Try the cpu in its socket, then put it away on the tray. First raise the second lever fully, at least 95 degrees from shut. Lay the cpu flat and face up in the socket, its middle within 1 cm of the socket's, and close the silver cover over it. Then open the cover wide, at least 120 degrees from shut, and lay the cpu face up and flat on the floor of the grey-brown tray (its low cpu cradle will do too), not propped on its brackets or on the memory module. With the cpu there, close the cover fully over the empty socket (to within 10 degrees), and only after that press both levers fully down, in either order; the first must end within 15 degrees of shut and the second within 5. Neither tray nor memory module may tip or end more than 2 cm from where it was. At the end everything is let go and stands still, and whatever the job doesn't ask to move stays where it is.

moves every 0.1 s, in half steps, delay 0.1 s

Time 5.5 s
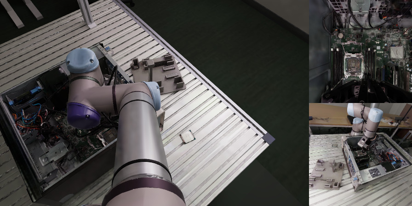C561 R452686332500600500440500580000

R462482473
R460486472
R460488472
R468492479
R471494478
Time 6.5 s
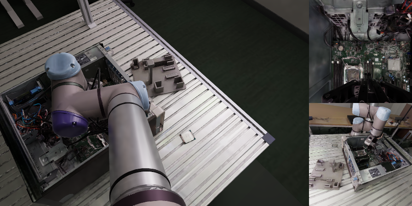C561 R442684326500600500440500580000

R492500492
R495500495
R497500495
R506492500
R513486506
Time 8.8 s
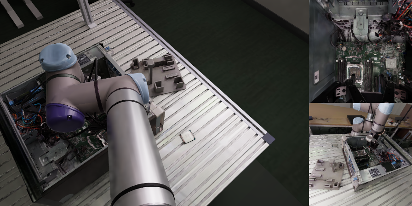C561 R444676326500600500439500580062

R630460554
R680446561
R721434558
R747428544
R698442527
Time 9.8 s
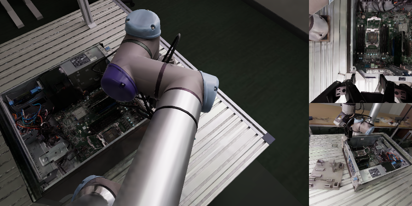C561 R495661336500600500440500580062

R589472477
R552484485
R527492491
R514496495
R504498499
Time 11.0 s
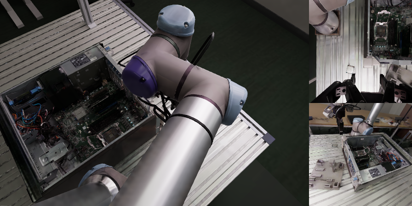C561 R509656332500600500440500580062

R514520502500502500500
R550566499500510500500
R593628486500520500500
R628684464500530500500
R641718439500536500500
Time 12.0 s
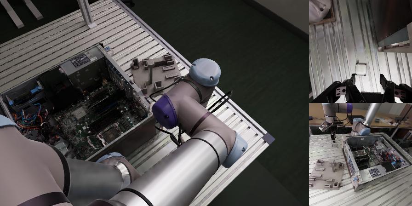C561 R531691323500600500457500590062

R513528481
R507514489
R504506495
R503502497
hold
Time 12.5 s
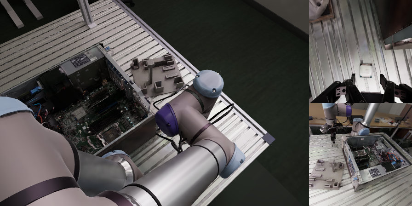C561 R532695321500600500459500591062

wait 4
R499506502
R500512500500496500500
R500524500
R500534500
R500542500
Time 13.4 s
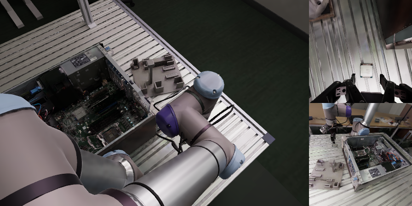C561 R533696321500600500458500591062

R500546500
R500548500
R500546500
R500544500
R498540499
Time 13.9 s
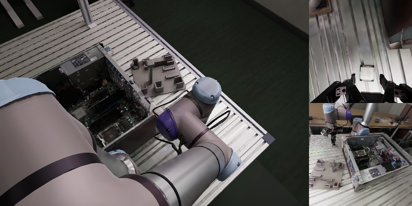C561 R533703321500600500457500591062

R498536499
R498530499
R498524501
R499520502
R499516502
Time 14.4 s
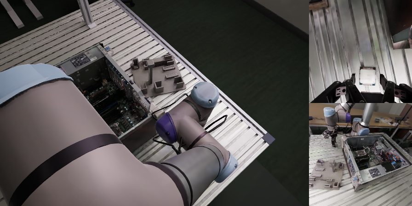C561 R533708321500600500457500590062

R500512500
R500508500
R500506500
R500504500500500500468
R500504500500500500468
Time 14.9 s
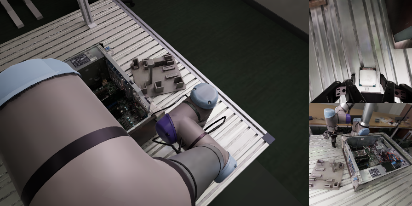C561 R533709321500600500457500590062

R498502499500500500468
hold
R498500499500500500475
R499496498500500500486
R499482498500500500487
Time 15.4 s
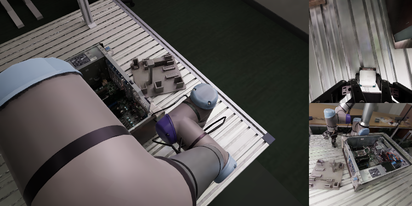C561 R533709321500600500457500590043

R499472498500500500487
R499460498
R500454500
R500462500
R500472500
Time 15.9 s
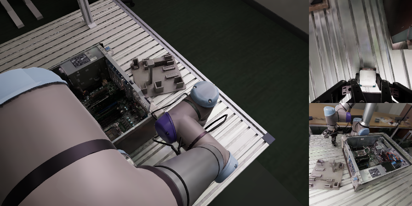C561 R532705321500600500457500590043

R500484500
R500490500
R500494500
R500496500
hold
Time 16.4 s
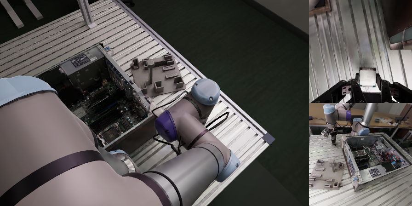C561 R532703321500600500457500590043

hold
R501492504
R500474515
R497446528
R490408543
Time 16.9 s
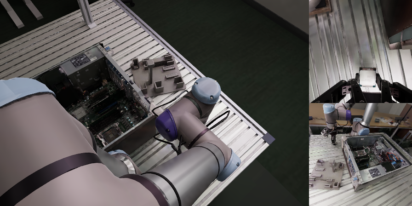C561 R533701322500600500457500590043

R479370554
R463332558
R446302554
R426282542
R412272526
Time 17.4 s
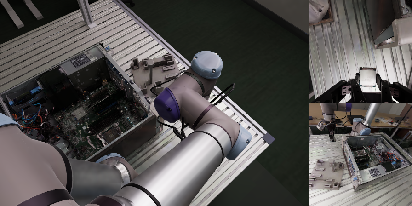C561 R529682329500600500457500590043

R402276509
R401294492
R410324482
R429368481
R450414484
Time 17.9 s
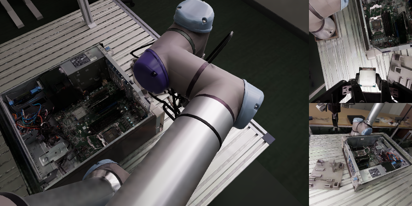C561 R515648330500600500457500590042

R472452490
R485476494
R492490498
R496496499
hold
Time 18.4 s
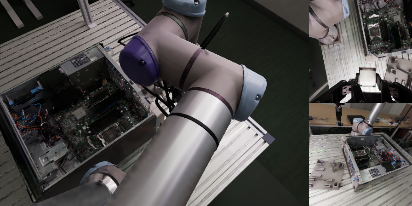C561 R511641329500600500457500590042

hold
R490510506
R460536516498496499490
R415574524498490499490
R362616529500484500490
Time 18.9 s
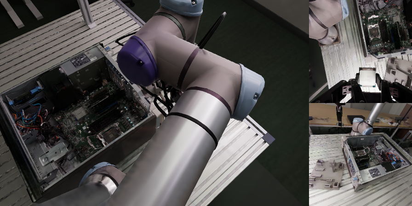C561 R509642329500600500457500590042

R310652519500478500490
R337628512500482500490
R312642488500480500490
R301648462500478500490
R342618463500482500490
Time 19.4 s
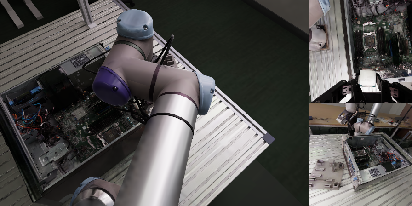C561 R482663332500600500448500585042

R339620444500482500490
R356608434500484500490
R382590437500486500490
R416564452500490500490
R451540468500494500490
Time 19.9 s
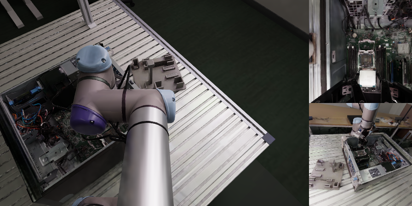C561 R462678324500600500441500581042

R474522482
R488512492
R495508496
R498506499
hold
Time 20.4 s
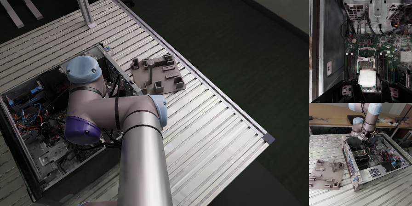C561 R457682321500600499440500580043

hold
hold
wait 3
R500510500
R501522498
R501534498
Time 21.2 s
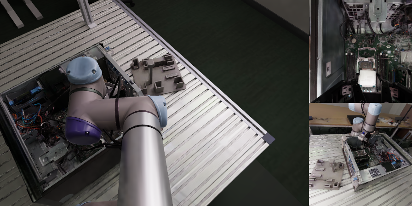C561 R457682321500600500440500580043

R501542498
R501546498
R500540500
R500540500
R498542499
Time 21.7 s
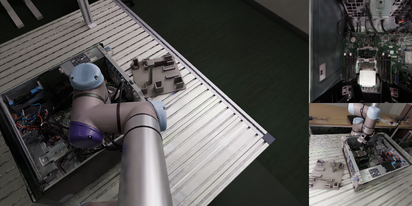C561 R457688321500600500440500580043

R498544499
R498546499
R498548499
R501548498
R501546498
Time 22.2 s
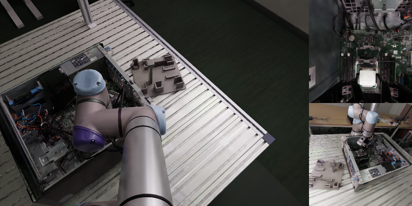C561 R457695321500600500440500580043

R501542498
R500538500
R500528500
R500522500
R498516499
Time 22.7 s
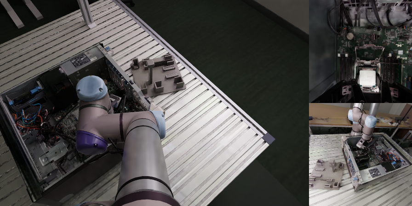C561 R457701321500600500440500580043

R498512499
R498510499
R498506499500500500514
R500504500500500500510
R500502500500500500510
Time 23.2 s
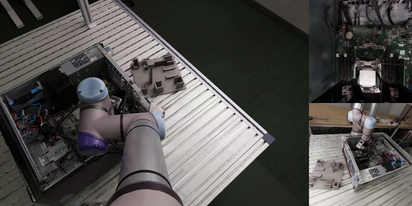C561 R457703321500600500440500580043

R500502500500500500510
R500488500500500500509
R500476500
R500464500
R500454500
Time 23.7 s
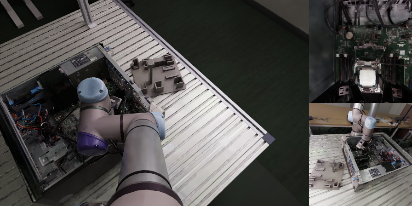C561 R457702321500600500440500580052

R500452500
R500462500
R501474498
R501484498
R501490498
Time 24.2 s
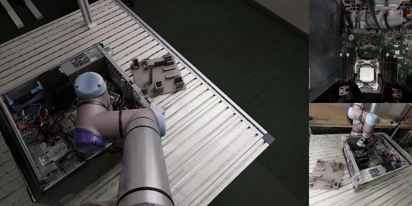C561 R457696321500600500440500580052

R500494500
hold
hold
hold
hold
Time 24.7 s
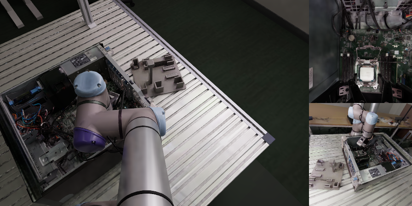C561 R457695321500600500440500580052

hold
hold
R493492494500500500493
R486484490500500500493
R479476484500500500493
R474474481
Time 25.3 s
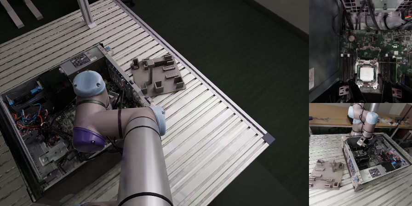C561 R456694320500600499440500580049

R469474477
R468474475
R466478474
R464480472
R464482472
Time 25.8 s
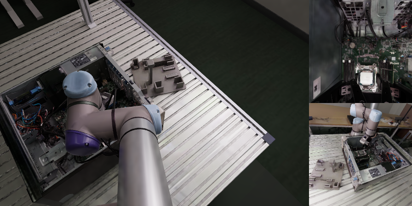C561 R452691317500600499440500580045

R462486471
R462488471
R462490471
R460492471
R461492469
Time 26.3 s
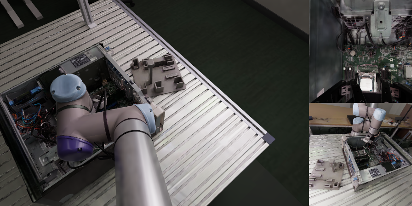C561 R446689313500600499440500580045

R461494469
R461498469
R461500469
R460502471
R468514475
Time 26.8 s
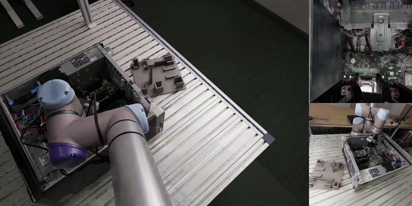C561 R440688308500600499440500580045

R474526481
R479532486
R489542493
R497544497
R501546502
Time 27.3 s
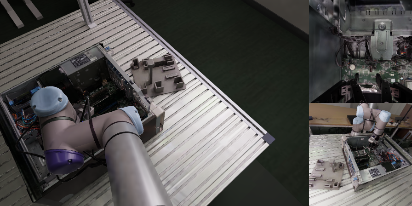C561 R437692306500600499440500580045

R503538503
R503528503
R511510507
R517494513
R522482516
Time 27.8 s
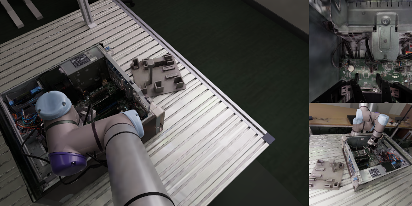C561 R438696306500600499440500580045

R526476519
R527470522
R529470522
R531472523
R532476525
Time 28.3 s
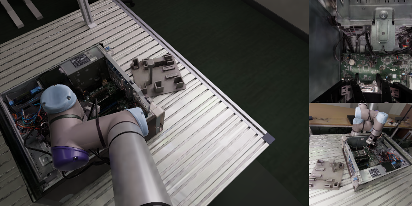C561 R442692310500600499440500580045

R534480526
R536486526
R538490529
R538494529
R538500529
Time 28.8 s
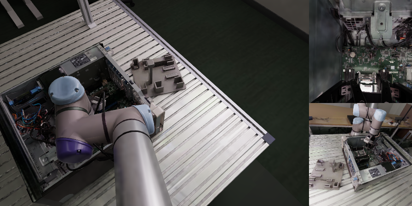C561 R447689314500600499440500580045

R538506529
R538508529
R536516528
R536520528
R534526526
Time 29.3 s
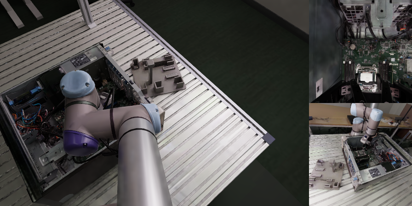C561 R453690318500600499440500580045

R531530523
R528532520
R522532518
R519530515
R515530512
